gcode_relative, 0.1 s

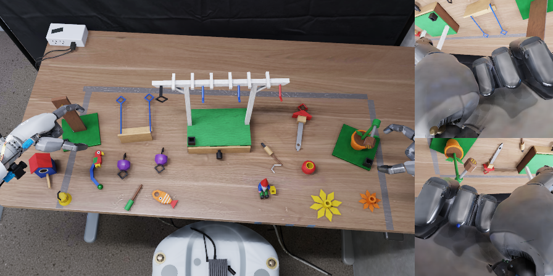R 414 -408 287, 14 56 -82, -95 31 5, 94, tips -59 -112 236, -60 -223 234, -20 -146 137, 1 -146 132, 19 -154 122. L 444 389 262, 16 -64 -75, 96 28 -3, 96, tips -48 118 233, -51 231 232, -8 146 136, 12 148 131, 31 153 121. Camera 26 25 1133, 43 2 -90, 5 -100 0

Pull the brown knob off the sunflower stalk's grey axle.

T1 G91 G1 X-2.0 Y-2.3 Z-1.1 A-0.2 B0.2 C0.2 S94.0
T2 G91 G1 X-10.6 Y10.3 Z0.5 A1.5 B0.7 C0.1 S96.0
